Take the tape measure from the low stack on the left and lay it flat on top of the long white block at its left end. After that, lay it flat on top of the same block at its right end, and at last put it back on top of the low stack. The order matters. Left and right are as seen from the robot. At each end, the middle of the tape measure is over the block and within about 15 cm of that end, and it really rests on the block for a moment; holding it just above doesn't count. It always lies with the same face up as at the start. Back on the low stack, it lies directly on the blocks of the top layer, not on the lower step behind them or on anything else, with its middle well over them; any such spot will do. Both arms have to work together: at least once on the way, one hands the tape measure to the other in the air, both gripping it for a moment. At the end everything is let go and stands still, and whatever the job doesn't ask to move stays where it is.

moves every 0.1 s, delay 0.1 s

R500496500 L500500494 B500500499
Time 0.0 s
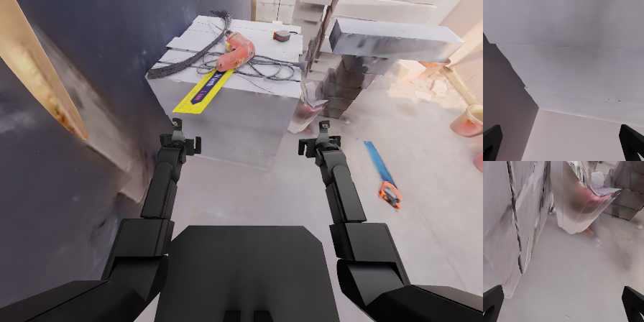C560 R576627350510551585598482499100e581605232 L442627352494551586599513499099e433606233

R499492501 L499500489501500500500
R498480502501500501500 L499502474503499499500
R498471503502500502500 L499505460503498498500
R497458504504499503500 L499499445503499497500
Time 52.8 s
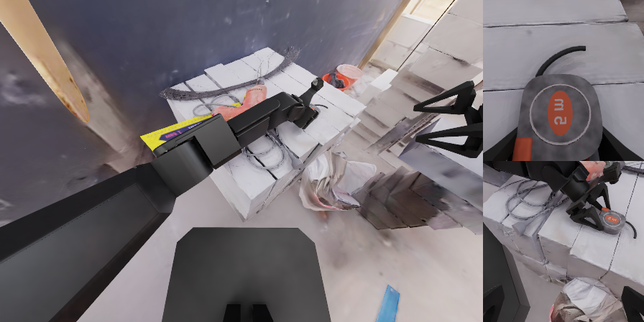C560 R594560309428557538547500588099e646507224 L561601359567559545556500417060e462571298

L506502495e502495503
L504503495
L502503497
L502502497
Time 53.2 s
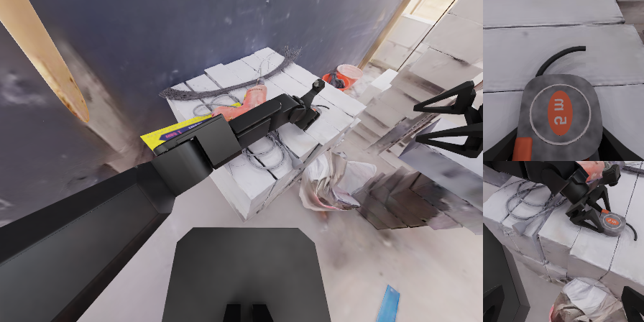C560 R594560309428557538547500588099e646507224 L563601358568558545555500417060e462570298

L502502497
L502502498
L501502498
L501501499
hold
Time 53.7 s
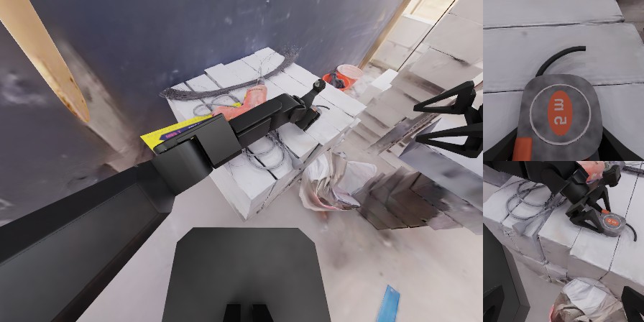C560 R594560309428557538547500588099e646507224 L563601358567559545555500416060e463570299

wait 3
L500501499500500500525
L500501499500500500525
L500499500500499499519
L499497502
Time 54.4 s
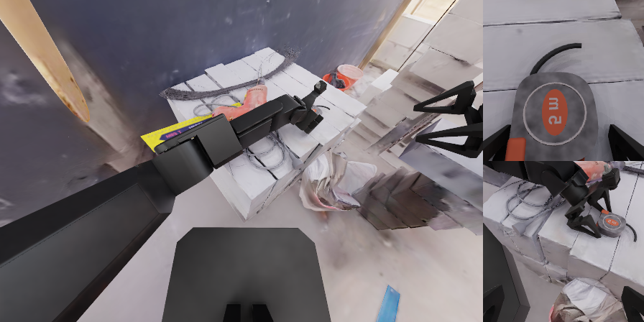C560 R594560309428557538547500588099e646507224 L564602357567560544554501416082e463570299

L499498501
L499498501
hold
L499494500
L499490500
L500478500501500500505
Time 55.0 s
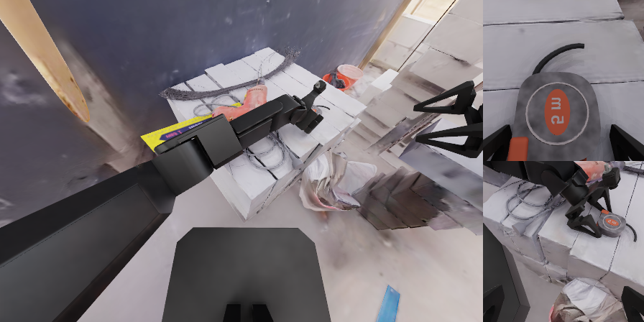C560 R594560309428557538547500588099e646507224 L563602357566560544555500417083e463570299

L501465500501501499505
L496448496502502497508
L486438496504501497506
L475439493506500497508
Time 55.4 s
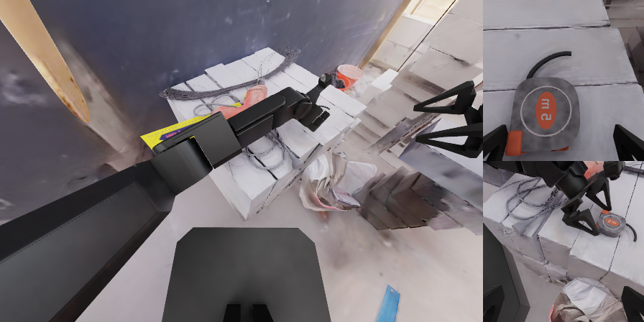C560 R594560309428557538547500588099e646507224 L561591353566562542555498416092e459569299

L471447488505500497505e465491505
L476457485504502497505e469493503
L479464488506502499500
L488471492505501498500
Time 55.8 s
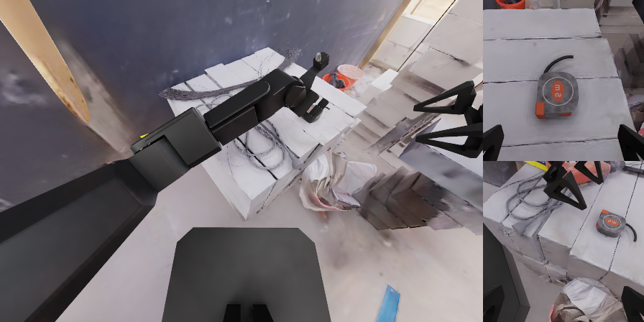C560 R594560309428557538547500588099e646507224 L552579348567560543555498417098e450569299

L491477495504501498500
L494485500
L495489502
L496491503
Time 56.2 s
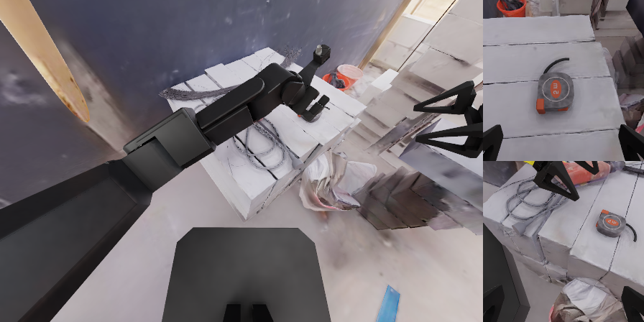C560 R594560309428557538547500588099e646507224 L550576346568559543554499416098e447569299

L496491503
L496491503
L496491503
L497492503
L499493502
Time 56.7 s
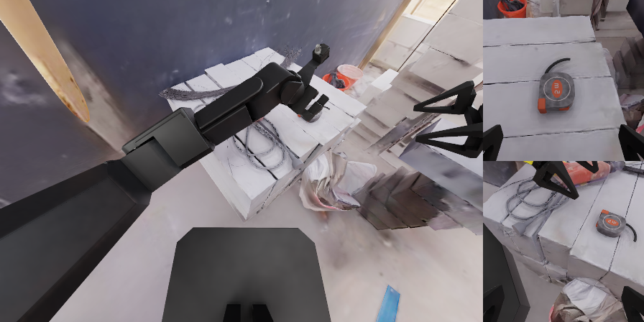C560 R594560309428557538547500588099e646507224 L550575346568558544555499416098e446569299

L500494502
L500497501
L500498501
hold
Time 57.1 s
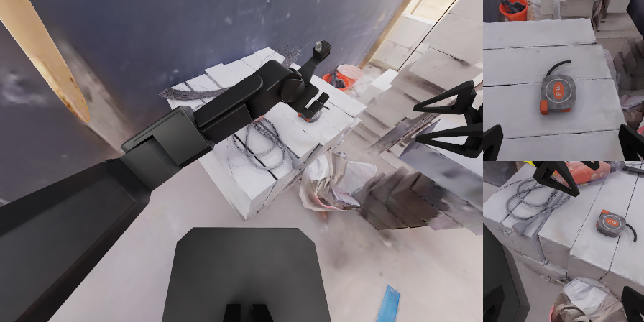C560 R594560309428557538547500588099e646507224 L549574347569558544555500416098e446568300

hold
hold
hold
hold
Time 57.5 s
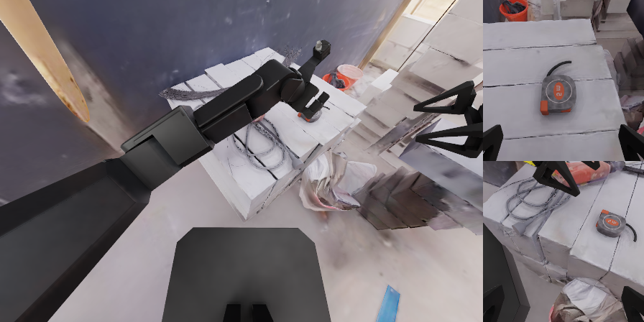C560 R594560309428557538547500588099e646507224 L549574347569558544555500416098e446568300

hold
hold
hold
hold
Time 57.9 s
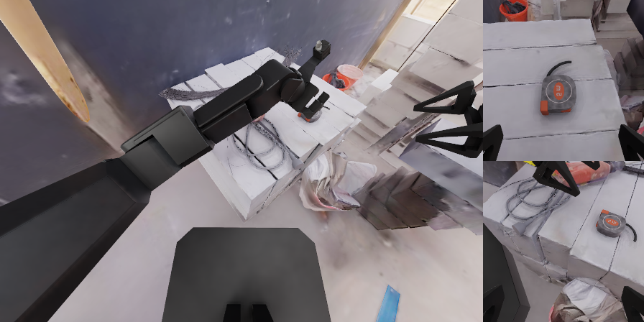C560 R594560309428557538547500588099e646507224 L549574347569558544555500416098e446568300

hold
hold
hold
hold
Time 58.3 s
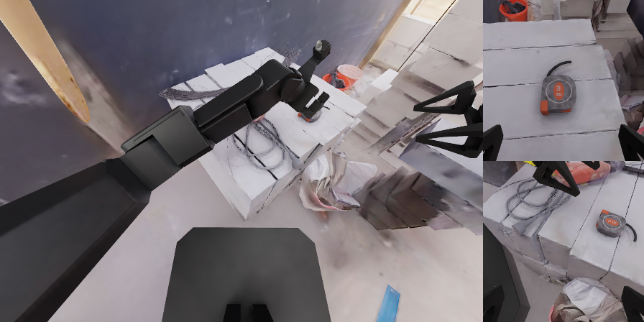C560 R594560309428557538547500588099e646507224 L549574347569558544555500416098e446568300

done
